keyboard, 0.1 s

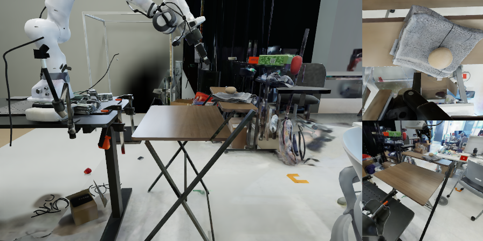R 128 54 1158, 50 87 -2, 4 0 100, 72. Camera 357, 0 28 96, 100 0 0

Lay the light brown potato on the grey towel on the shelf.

-
